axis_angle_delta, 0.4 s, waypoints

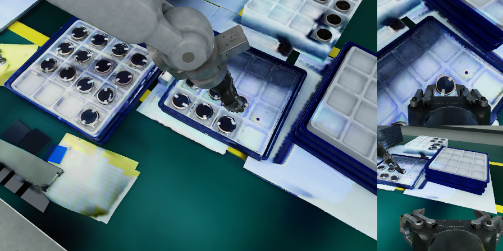R 297 -350 165, 78 19 -60, 26 -97 3, 102. L 571 -22 30, 35 -32 -88, -67 -74 0, 45. Camera 198 -114 650, 37 23 -90, 54 -84 0

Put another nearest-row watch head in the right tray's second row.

left position: -0.1 0.0 -0.1; rotation: -0.01 1.00 -0.02 0.5; gripper: 6.0
